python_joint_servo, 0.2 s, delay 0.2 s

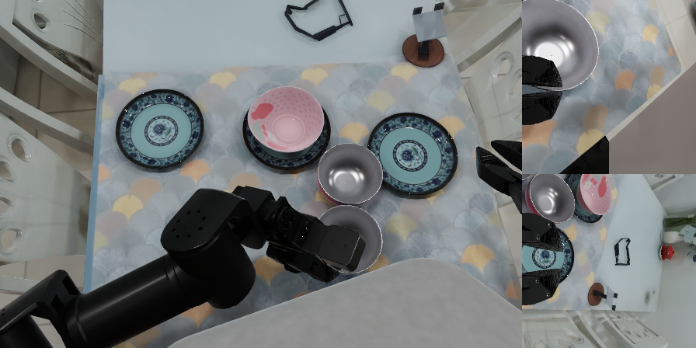R joints 21 -13 -30 -154 1 71 46, 387 -335 238, 80 21 -56, 28 -96 3, 22. L joints -29 23 -65 -112 -23 38 -72, 254 -109 68, -24 -52 -82, -87 49 -6, 4. Camera 146 28 870, 34 -3 -94, -8 -100 0
right.servo_j([0.362, -0.229, -0.528, -2.682, 0.011, 1.236, 0.804])
right.gripper.move(0.022)
left.servo_j([-0.513, 0.400, -1.141, -1.948, -0.395, 0.661, -1.253])
left.gripper.move(0.004)

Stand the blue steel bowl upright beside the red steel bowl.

left.servo_j([-0.503, 0.396, -1.142, -1.913, -0.382, 0.624, -1.239])
left.gripper.move(0.023)
